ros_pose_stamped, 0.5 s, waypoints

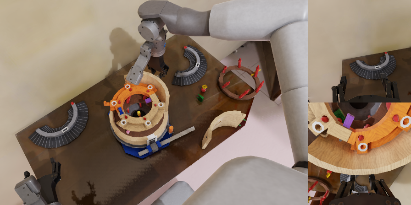R 508 -290 215, 2 -9 -100, 96 28 0, 28. L 469 216 214, 96 -15 -25, -16 -99 -1, 72. Camera 130 48 901, 37 -31 -88, -65 -76 0
right_pose: {position: {x: 0.5075, y: -0.2895, z: 0.2150}, orientation: {x: 0.600, y: 0.799, z: -0.029, w: 0.035}}
right_gripper: {position: 0.0278}
left_pose: {position: {x: 0.4691, y: 0.2165, z: 0.2143}, orientation: {x: 0.789, y: -0.066, z: 0.610, w: 0.043}}
left_gripper: {position: 0.0720}

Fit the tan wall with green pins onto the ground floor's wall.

right_pose: {position: {x: 0.4367, y: -0.3222, z: 0.2261}, orientation: {x: 0.637, y: 0.771, z: 0.023, w: -0.008}}
right_gripper: {position: 0.0345}
left_pose: {position: {x: 0.4691, y: 0.2165, z: 0.2142}, orientation: {x: 0.789, y: -0.066, z: 0.609, w: 0.043}}
left_gripper: {position: 0.0724}
